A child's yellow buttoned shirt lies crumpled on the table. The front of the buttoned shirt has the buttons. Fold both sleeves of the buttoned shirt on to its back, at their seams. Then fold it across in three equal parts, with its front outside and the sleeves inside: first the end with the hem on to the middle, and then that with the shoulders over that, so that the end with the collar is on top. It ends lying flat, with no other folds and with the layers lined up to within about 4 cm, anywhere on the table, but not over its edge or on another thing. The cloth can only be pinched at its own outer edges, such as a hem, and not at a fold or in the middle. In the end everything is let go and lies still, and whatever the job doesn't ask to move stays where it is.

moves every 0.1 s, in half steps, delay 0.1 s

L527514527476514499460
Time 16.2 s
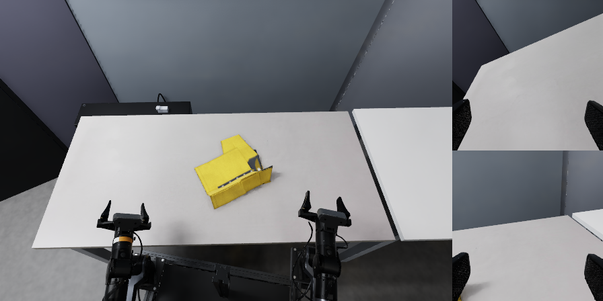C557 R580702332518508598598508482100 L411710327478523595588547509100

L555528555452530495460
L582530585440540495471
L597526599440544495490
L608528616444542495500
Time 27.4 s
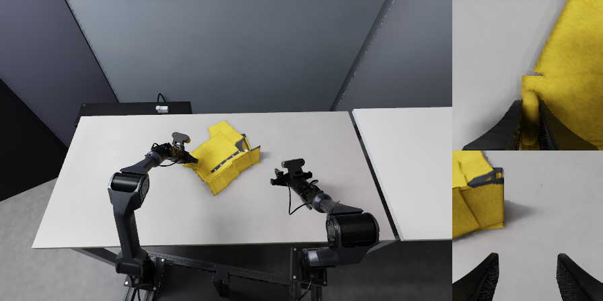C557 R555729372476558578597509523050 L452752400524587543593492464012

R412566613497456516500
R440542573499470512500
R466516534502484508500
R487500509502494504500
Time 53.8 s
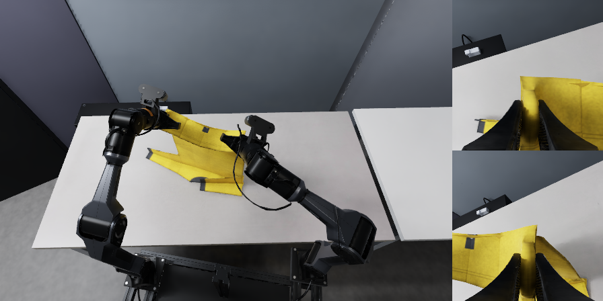C557 R508662360484559579587547482012 L446662386516570569594509469012

R452500429502512542490 L473492473505522520490
R469498450500508530490 L483496475503514514490
R467498452497502524490 L482498471501512516490
R461500450495498520490 L476498469503512518490
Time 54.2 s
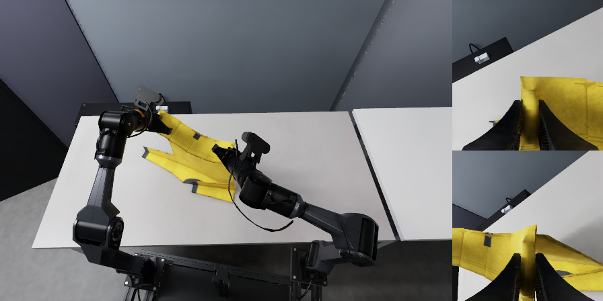C557 R500662350476554581573564479012 L441661384515570570589521460012

R457500446493496520490 L472498466503512522490
R459500452491494514490 L468498464503508522490
R464502462491492510490 L470500466501506518490
R470504468492492504490 L472500468499502514490
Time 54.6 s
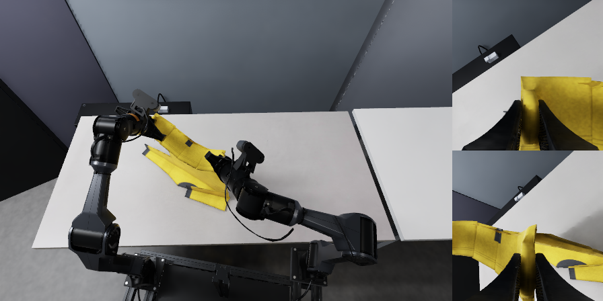C557 R493661343467553578567572479012 L436661380511570571583533455012

R474508471490494503490 L477500473499502510490
R475506473490494501490 L483502475500502508490
R481508477492496502490 L485502477500502506490
R485508479492496500490 L489502479500502504490
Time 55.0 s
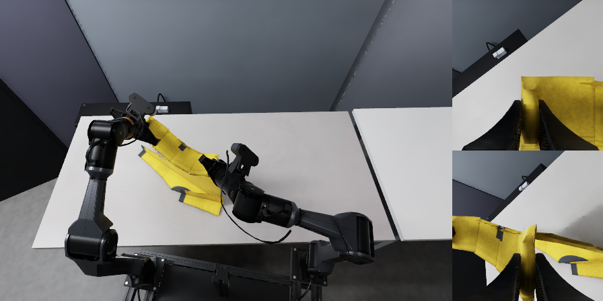C557 R488660339463554575565573479012 L432661377507570571580538454012

R487508481494496500490 L489500481500502504490
R487508481494496500490 L491498483500500504490
R487508481494496500490 L491498483500500504490
R491508483494498500490 L495500486
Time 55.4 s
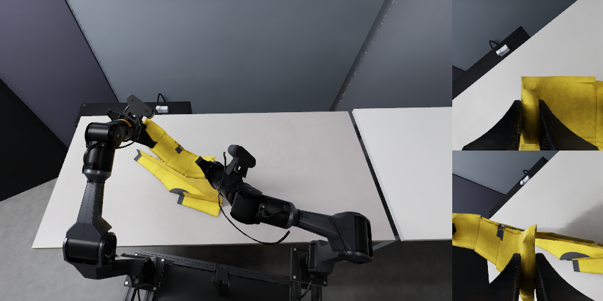C557 R486660337461555574565573479012 L430661375505570571579541454012

R495506488 L497502488
R499506490 L501502488
R499506490 L503502490
R500508492 L503500490
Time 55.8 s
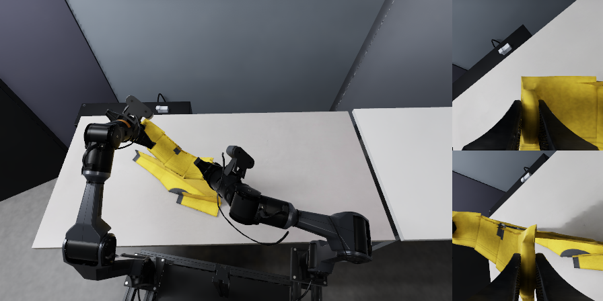C557 R485660337460555573564574479012 L429661375504570571578542454012

R500508492 L503500490
R500508494 L503500490
R502506496 L502502492
L502502496
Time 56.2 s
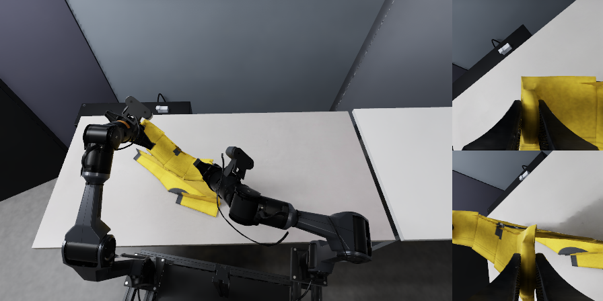C557 R485661336460557572565573478012 L429660374504570571578542454012

hold
hold
hold
hold
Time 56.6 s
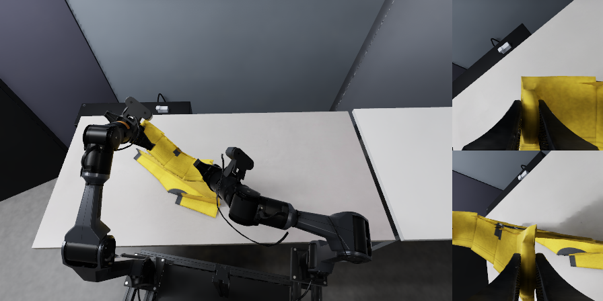C557 R485661336460557572565573478012 L429661374504570571578542454012

hold
hold
hold
hold
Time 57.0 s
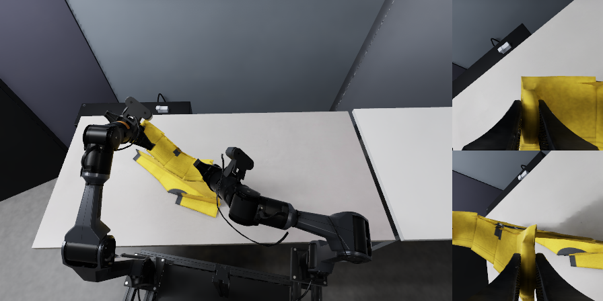C557 R485661336460557572565573478012 L429661374504570571578542454012

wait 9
R515506521502504494490 L517506525498502498490
R532512544505508488490 L533512548496504498490
R543514558505512484490 L547520565494506496490
R547524563501516484490 L550536569490506493490
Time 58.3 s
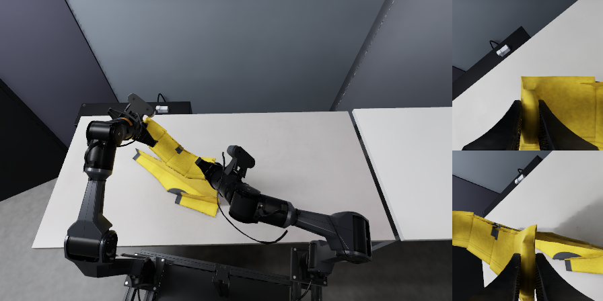C557 R487663339464558573567571477012 L432661378506571571579541453012

R545534561497518486490 L551544565488504491490
R543544556495520486490 L549548563489504489490
R539558554491520483490 L547554559487504487490
R537564552489518481490 L545560557485506485490
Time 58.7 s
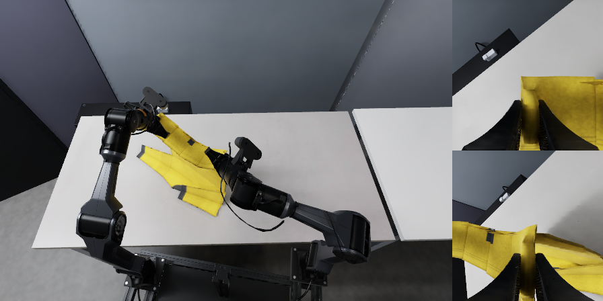C557 R495667349476561576569566469012 L439668388510575566579534449012

R537568552489516479490 L545562555485506483490
R537568552487514477490 L543564554485504483490
R537566552487514477490 L541562554487504485490
R537566552487512477490 L539562556487502485490
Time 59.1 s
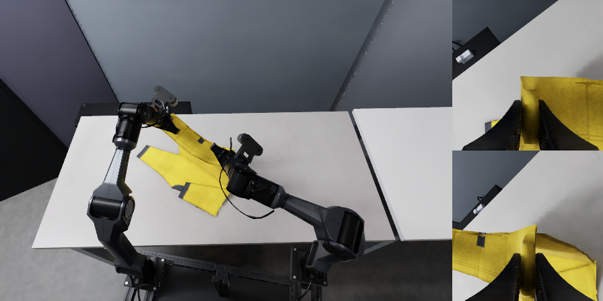C557 R500678357490567573572556459012 L446679397518579558580522445012

R539568552485510477490 L537562556489502487490
R541568552483508475490 L537562554489502487490
R539568552481506475490 L537564552491502489490
R537566552481504477490 L537564552492502492490
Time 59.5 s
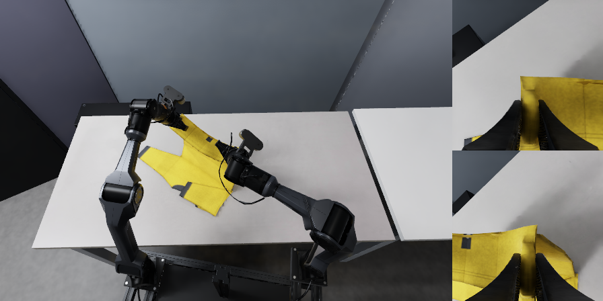C557 R507688365503574568576543450012 L452689406524582552581512443012

R537564554483504477490 L539564552492502494490
R537560554483504479490 L541562552494502496490
R537560554483502479490 L545562551
R539560554483502481490 L545564549500502500490
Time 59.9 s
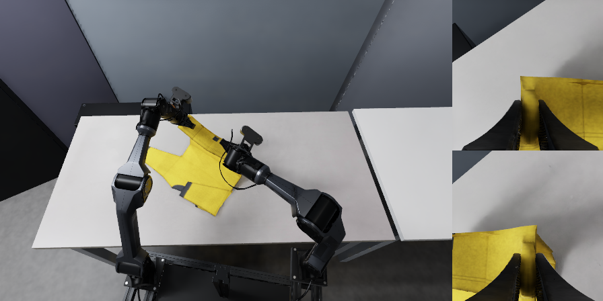C557 R513700373514579560579527445012 L457700415527583549582507443012

R537560554485502481490 L544566546502502502490
R537560556485502481490 L543564550508500508490
R537560556487502483490 L539562554513498515490
R539558556487502483490 L539562554517498517490
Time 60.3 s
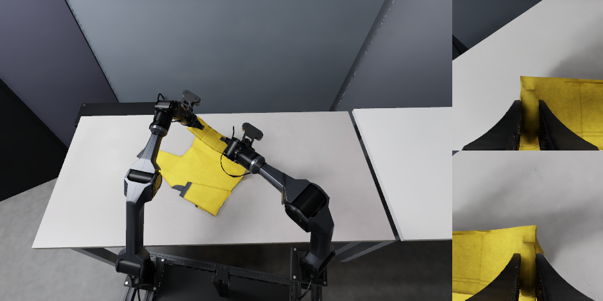C557 R518709381523582553581515442012 L464710421527584548581506442012

R539560554489502487490 L539562554521498521490
R539560554489500489490 L537562554525500523490
R533554552490500491490 L535554550525500521490
R533552554494500494490 L535552552527500519490
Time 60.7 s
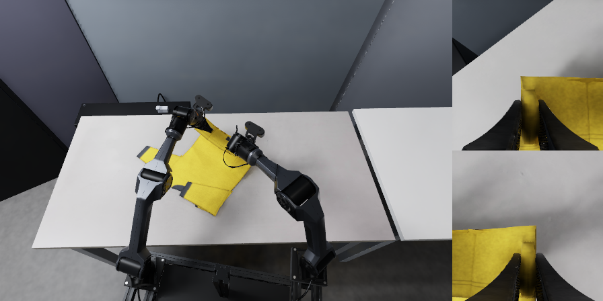C557 R525720388531583545580502441012 L470722429518581555580520444012

R535552558 L537554554531502518490
R533548554498500498490 L535546550531502516490
R531556550 L532554544527504511490
R530562546 L528564538522504509490
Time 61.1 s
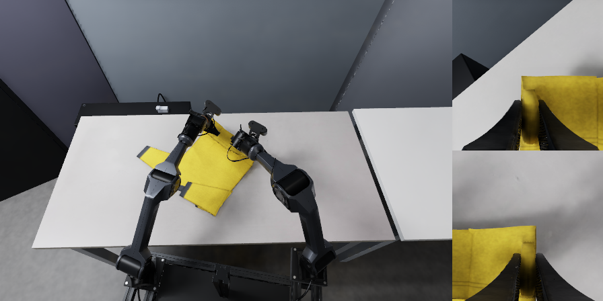C557 R531731397534585541580497440012 L476732437510573568577537449012

R526564541500498500490 L524570533518504509490
R520546531 L519552521514504507490
R511540517498500500490 L512540509506502506490
R504536508 L506530502502502506490
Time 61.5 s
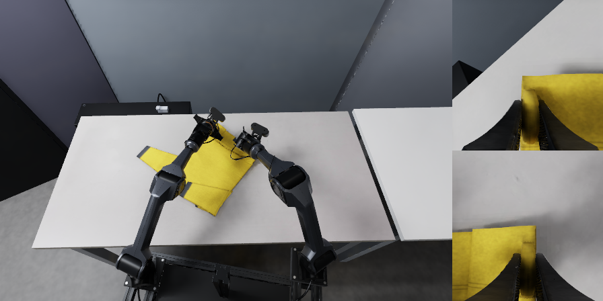C557 R534740401534585540580496440012 L478743441508568572576543451012

R502536504498500500490 L502532498498500506490
R502534502 L502532496498500506490
R502530500 L502528494498500504490
R500526500498500500490 L502522494498502504490
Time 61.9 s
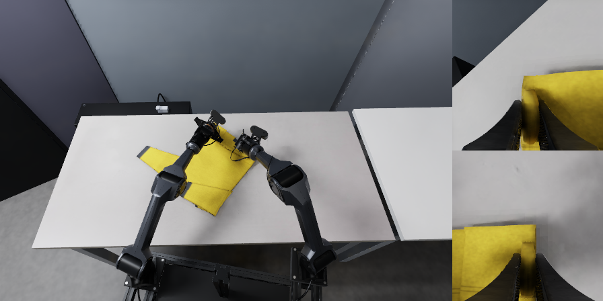C557 R534745401534586538580495441012 L478748441506569572575544451012

R500524500 L504522494496502504490
R500522500 L504524496496502506490
R498522500 L502528494496502506490
R498520500498498500490 L500532492494502506490
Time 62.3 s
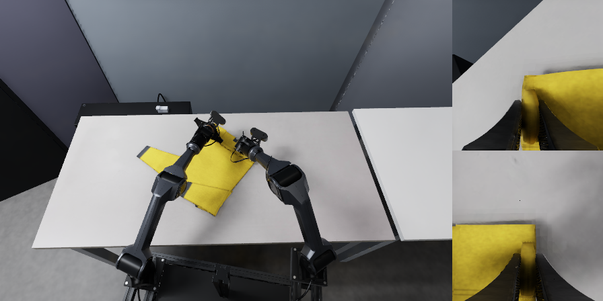C557 R534749400534586537580494440012 L478749441506569572575544451012

R498514502 L501532490494502506490
R500510504 L503530490494502506490
R500504504502500500525 L503530490496502506525
R498502504502500500525 L503530490496502506525
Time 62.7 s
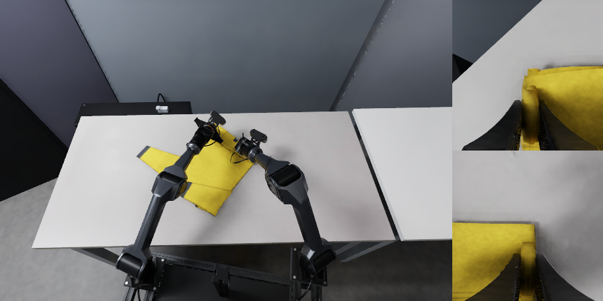C557 R534751400534587536580493440015 L478749441506569572575544451015

R498502504502500500518 L503528490494502504518
R500502504 L507530488494502504500
R500502504 L507530488494502504500
R500500504 L507528488494502504500
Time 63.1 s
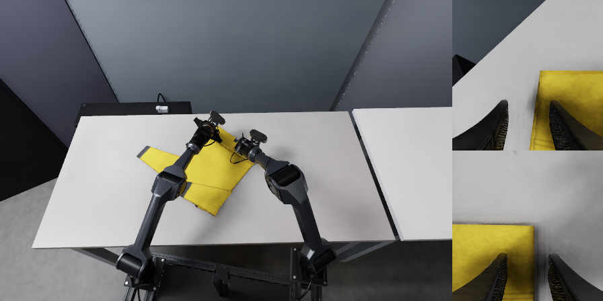C557 R534751400534587536580493441035 L477749442505569572575545452034

L507526488494502504500
L505526488494502504500
L505524490494502504500
L505524490494502504500
L505524490494502504500
L505524490494500502500
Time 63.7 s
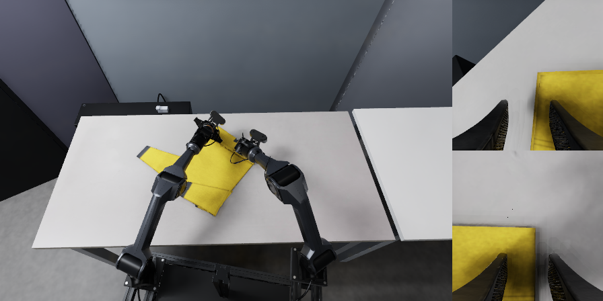C557 R534751400534586537580493441035 L477749442505569573575545452034

L505524490494500502500
L505524490494500502500
L505524490494500502500
R500484500500496502520 L507492480492502500521
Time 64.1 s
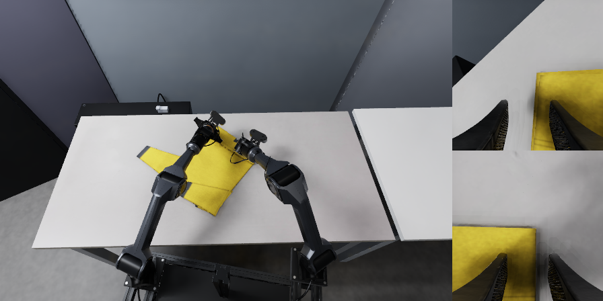C557 R534751400534586537580494441035 L477749442505569573575545451034

R498468502500494502520 L510458472490502499521
R492446504500480502510 L482434457480500497511
R488430505500466504500 L453408449474498497500
R475428509500446504500 L404400457474494495500
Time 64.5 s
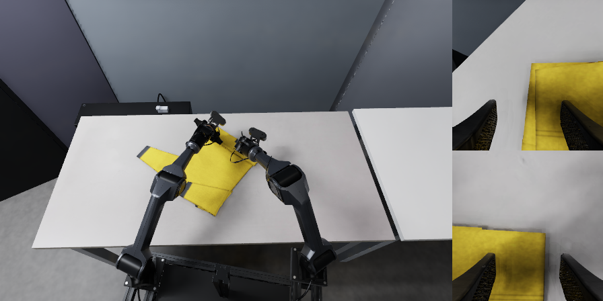C557 R532746401531586539584494446056 L477747436505576565574541446055

R465436510498432502500 L367396469478492491500
R453452513496422502500 L343410479483490489500
R445464515496420504500 L339428479483492489500
R441476517498420506500 L347442480487496487500
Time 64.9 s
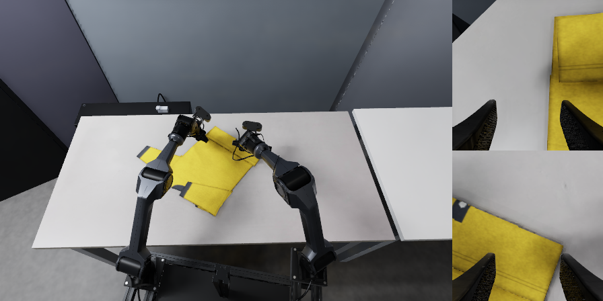C557 R526737404513588546598495482056 L459739428506587549577528442055

R435478519502422508500 L353450480489498485500
R433482520505426510500 L359454482493500486500
R433488522507428510500 L361458482497500484500
R435500523509432511500 L361464482501500484500
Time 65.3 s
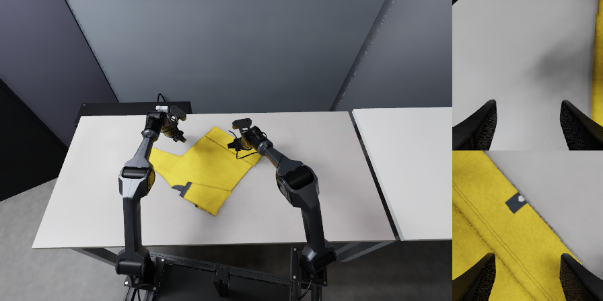C557 R516735406489588546597499526056 L436738422513592537579513441055

R439512521511434511500 L363470485505500484500
R445522519511438511500 L366478489509498484500
R449526517513440511500 L368486491511498487500
R461534516515446511500 L386510492509500484500
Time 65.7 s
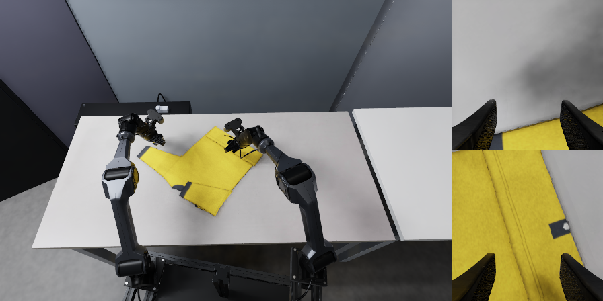C557 R506738409467585540580502560056 L416740418522592534580503440055

R469540514515448511500 L404536491507502482500
R483526511512468509500 L440528497507502488500
R494510508506484506500 L466504502506502494500
R498494508504498504500 L481476509510500501500
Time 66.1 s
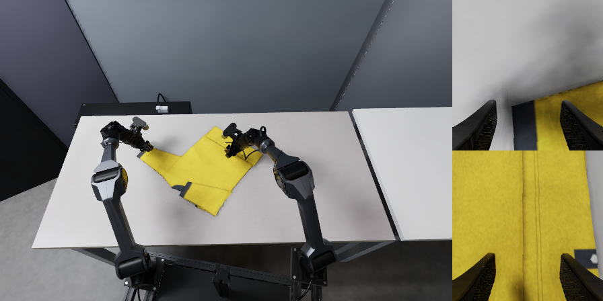C557 R501746410454582534561502579056 L404749415531589532579495439055

R500490506 L483464513512498503500
R500492506 L481464515512496503500
R500492506 L481462513510496503500
R500492504 L483464513510496503500
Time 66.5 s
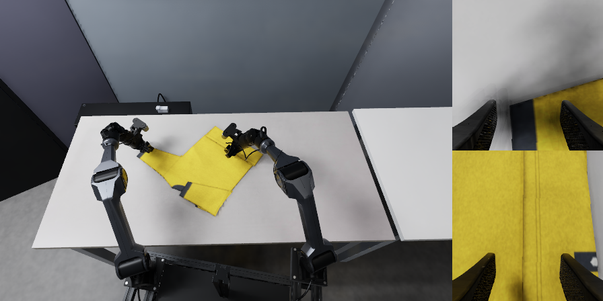C557 R501745410453581535561501579056 L404749415532589532579494439055

R502494504 L485470511508498502500
R502494502 L490482507506498500500
R502496502 L494492504
hold
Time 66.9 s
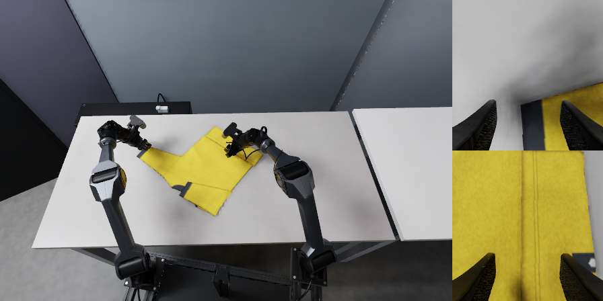C557 R501745411452581535561502579056 L402745416531588536580497440055

hold
hold
hold
R496502500500500500478 L496504494500496500479
R494504502500500500478 L493508488498492500479
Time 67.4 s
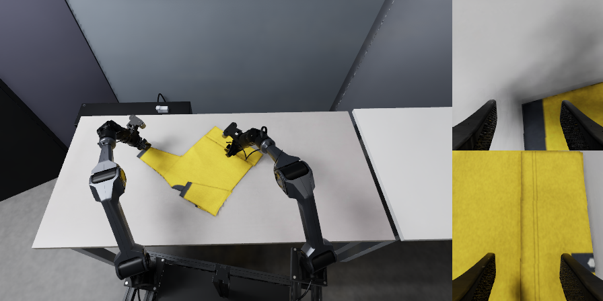C557 R501745411452580535561502579050 L401745416531588536580497440050

R492506502500500500490 L491510483498492500489
R490508501 L489510481498492500500
R488512501 L491510481498492500500
R488516499 L491508483498490498500
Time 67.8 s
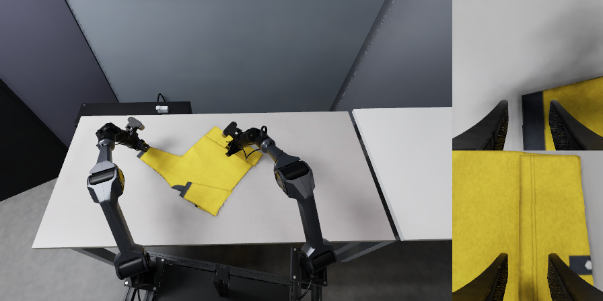C557 R501744412452580536561501579034 L400746414529588537582497443035

R486520497 L491508483498490498500
R488518497 L495508488498494498500
R490516497 L498506492
R492512496 L500504496
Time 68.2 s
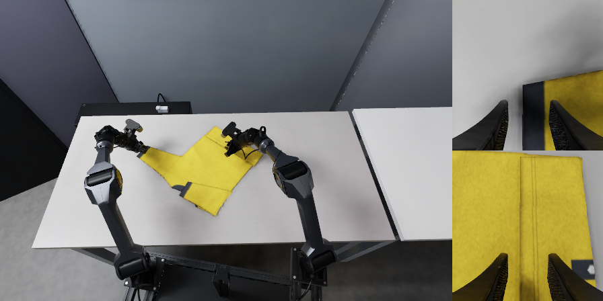C557 R500745412452580536561501579034 L399747412528588538584497446035

R494512496 L502504496
R494512496 L502504496
R494512496 L502504496
R494510496 L500504498
R498508498
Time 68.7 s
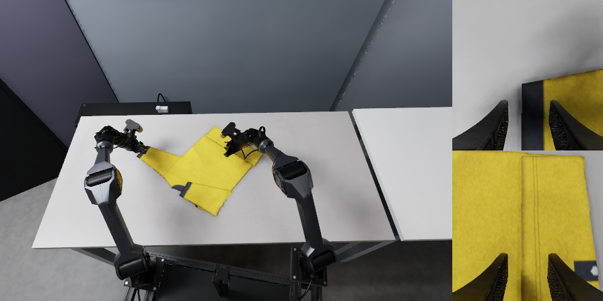C557 R499746412452580536561502579034 L399747412528588538584497446035

R500504500
hold
hold
R500506500 L500508500
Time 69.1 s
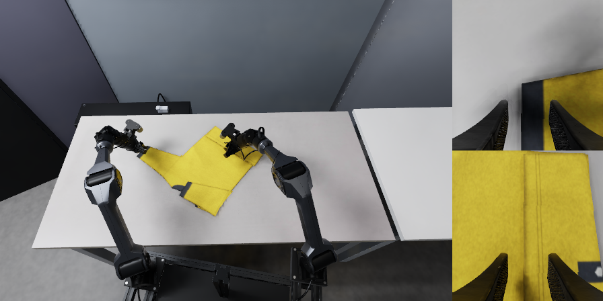C557 R499747411452580535561502579034 L399747412528588538584496446035

R500512500 L500514500
R500516500 L500518498
R500520498 L500522498
R498520496 L500524498
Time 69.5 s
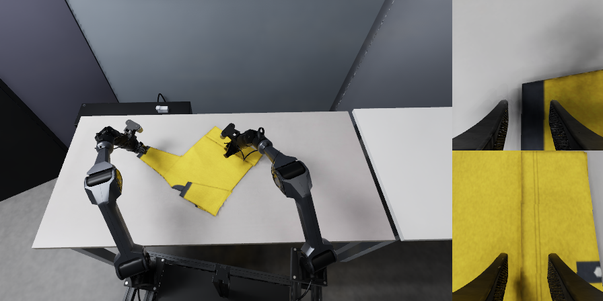C557 R499748412453580536561501579034 L399748412528588538585496447035

R498522496 L500526500
R498524494 L500530498
R498524492 L500532498
R498524492 L502532498
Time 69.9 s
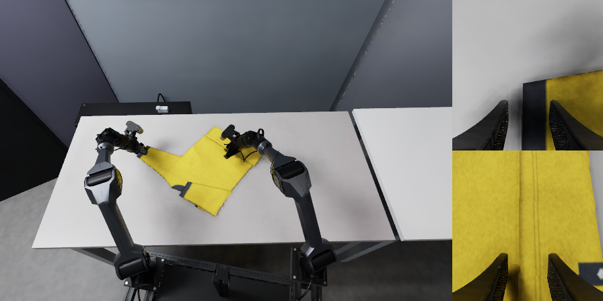C557 R499751412453580537561500579034 L399750412528588539585497447035

R498524492 L502530498
R498524494 L502530498
R500526492496500500500 L500530498
R501532490494500498500 L500532498
